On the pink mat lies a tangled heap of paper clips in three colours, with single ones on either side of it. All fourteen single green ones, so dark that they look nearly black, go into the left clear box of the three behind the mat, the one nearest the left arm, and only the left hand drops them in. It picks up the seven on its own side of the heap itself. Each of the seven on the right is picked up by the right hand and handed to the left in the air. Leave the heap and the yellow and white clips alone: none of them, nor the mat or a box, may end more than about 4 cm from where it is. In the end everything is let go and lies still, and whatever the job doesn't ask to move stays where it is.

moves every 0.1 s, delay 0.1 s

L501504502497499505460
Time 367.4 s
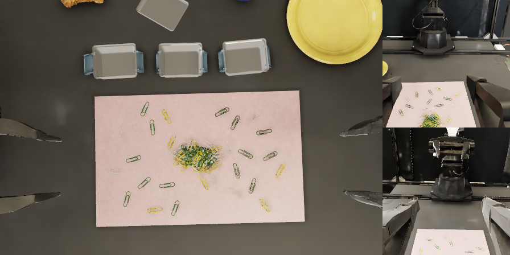C586 R543633247400492498498498600063 L458644245600502498498498400063

L503507503495498509460
L505511506492497514468
L508511508490496516487
L509516512490494517495
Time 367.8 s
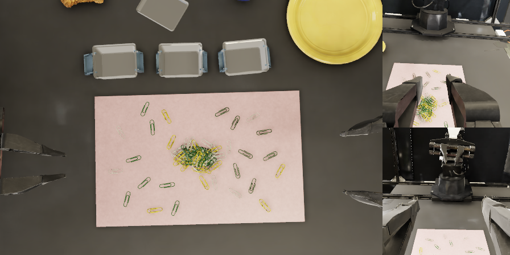C586 R543633247400492498498498600063 L459649246599516499501491400021

L511519515489492517500
L511521515489491517500
L512521515489491517500
L512522515491490516500
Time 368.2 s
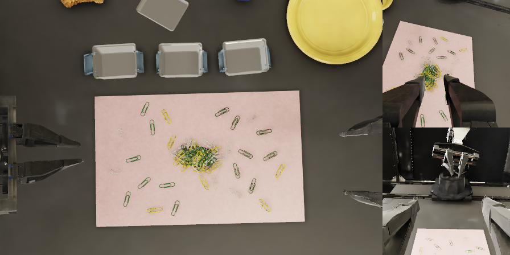C586 R543633247400492498498498600063 L462659250592539504513478403018

L512521515491490516500
L512521515492491516500
L512521515492491516500
L512520515491489516500
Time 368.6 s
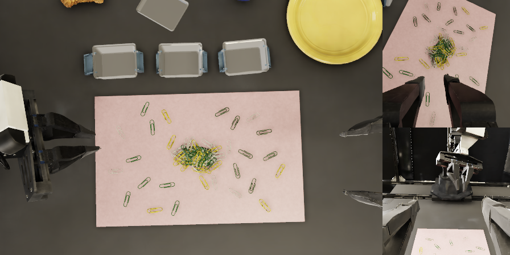C586 R543633247400492498498498600063 L465670255580559508530471409018

L512520515490489516500
L512520515491489515500
L511520515491488515500
L512520514491488515500
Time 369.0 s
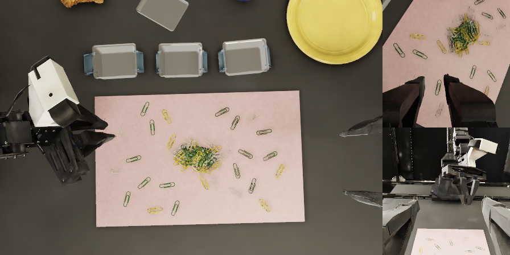C586 R543633247400492498498498600063 L468680259564577509549469419018

L512519514492488515500
L512520515492488515500
L512520514493488515500
L511520514493488515500
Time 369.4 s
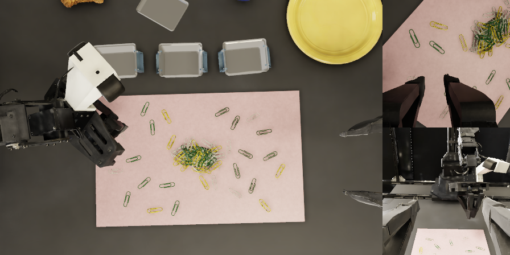C586 R543633247400492498498498600063 L471691263544589508567473431018

L511519513493488514500
L509509511496492508500
L508507509497492507500
L508506507497493507500
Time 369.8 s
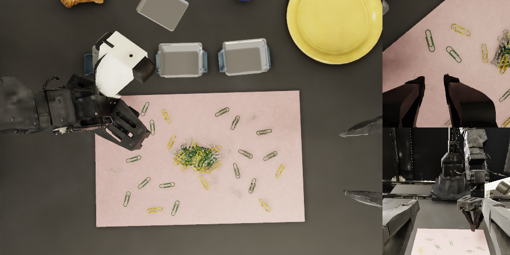C586 R543633247400492498498498600063 L472699266526596505580481442018

L508507507497493508500
L507502507498495505500
L506499506498495505500
L506499505498494505500
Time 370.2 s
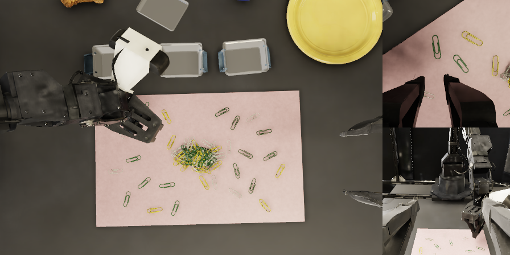C586 R543633247400492498498498600063 L473705267515599503585489449018

L505499504498494505500
L505498504498495505500
L505496504499496503500
L506495504499495505500
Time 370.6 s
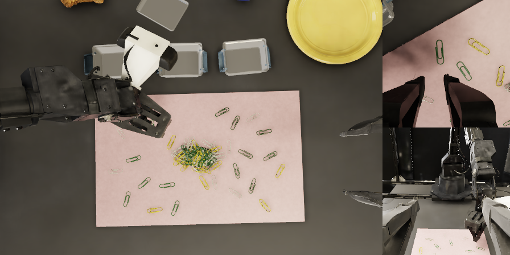C586 R543633247400492498498498600063 L473707268505600500589495455018

L505496504498493507500
L504494503499496505500
L505492504
L505490504
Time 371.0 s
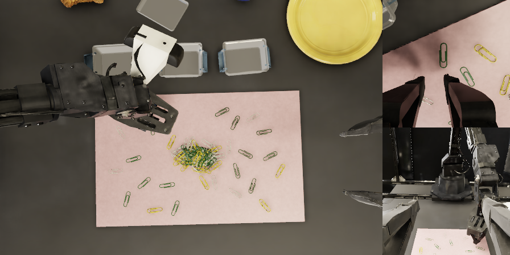C586 R543633247400492498498498600063 L473709268496600498591503459018

L505490503501499497500
L505490503501499497500
L505489503501500497500
L505489503501500497500
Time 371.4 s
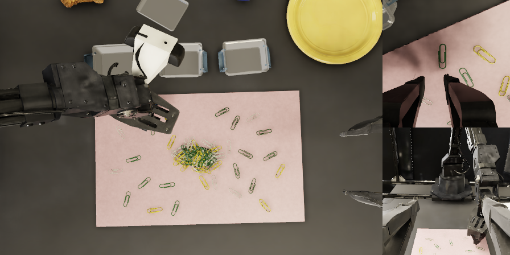C586 R543633247400492498498498600063 L474709268496600498592503460018

L503491503
L502494502
L501497500
L501498500
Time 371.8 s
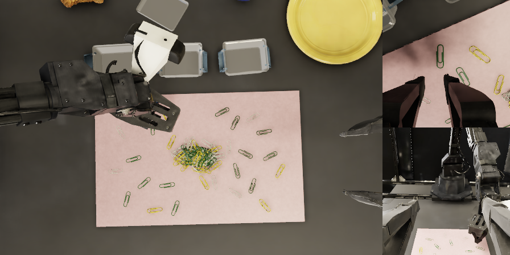C586 R543633247400492498498498600063 L475707269498600498592501460018

hold
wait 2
L503505502
L505510503
L506513504
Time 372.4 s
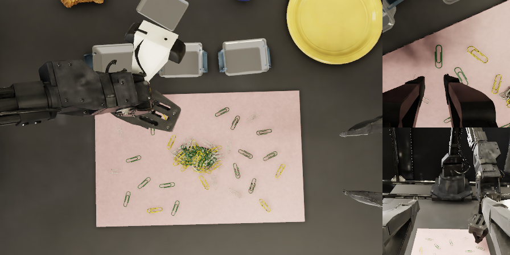C586 R543633247400492498498498600063 L475707269499600499592500460018

L502516503500499501500
L501515502
L499514501
L498514500
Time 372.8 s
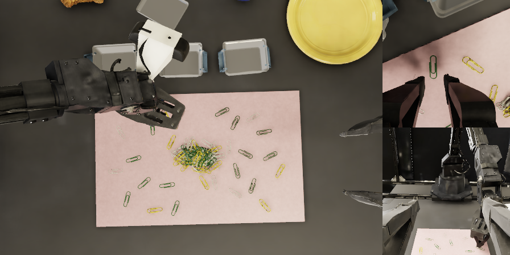C586 R543633247400492498498498600063 L477710270500600499592500461018

L496514499
L495515499
L494515499499500503500
L493513498499499503500
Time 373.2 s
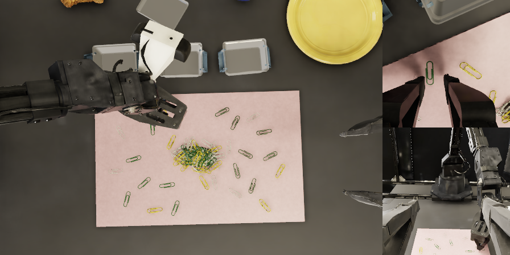C586 R543633247400492498498498600063 L478711270501600499592499461018

L493511498499499503500
L493510498499500503500
L492510498499500503500
L493510498499500503500
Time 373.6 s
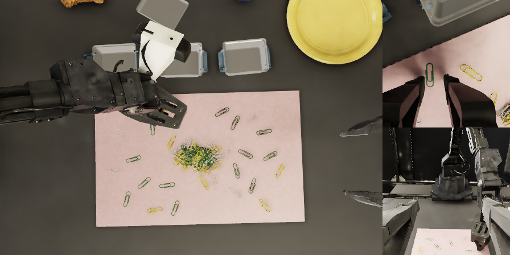C586 R543633247400492498498498600063 L478712270501600499592499461018

L495507498
L497504499
L497504499
L497503499
L498503499
L498503499
L498503499
L498503499
L498503499
L498503499
L498503499
L498503499
L498503499
L498503499500500501488
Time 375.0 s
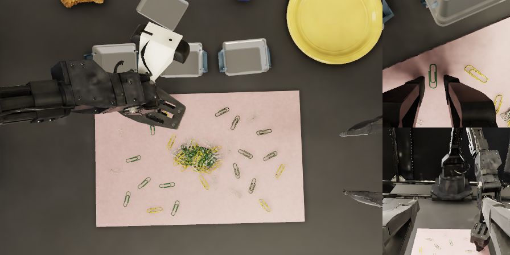C586 R543633247400492498498498600063 L477713270500600499592500461018

L498503500500500501488
L498503499500500501494
L499500500
hold
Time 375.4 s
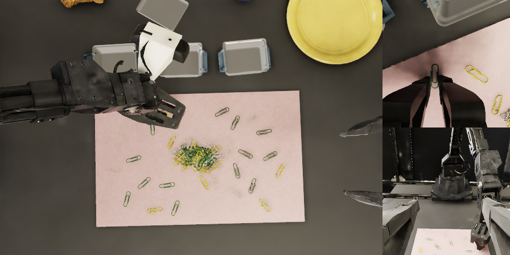C586 R543633247400492498498498600063 L477713270499600499592500461007

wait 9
L499494500500498501500
L498488501500495501500
L497477506500491500500
L498466511500488498500
L495458523501484496500
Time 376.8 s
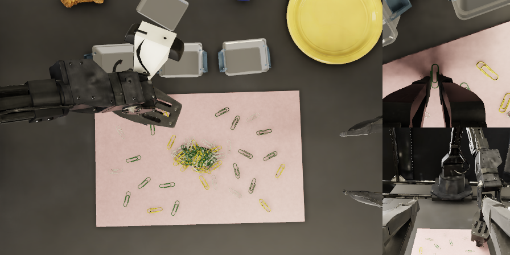C586 R543633247400492498498498600063 L474711270494600498594505467007

L492455532502481495500
L491461534502480495500
L492468531502482495500
L494475527501486495500
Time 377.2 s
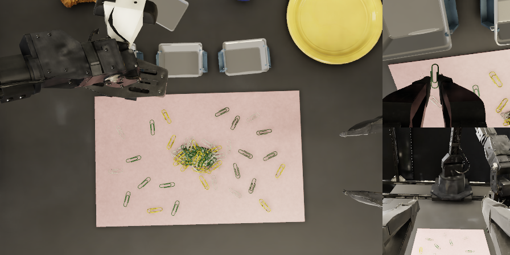C586 R543633247400492498498498600063 L468701279495600497599505488007

L498480519501491496500
L500485516502491496500
L501488515502491496500
L501489515502491495500
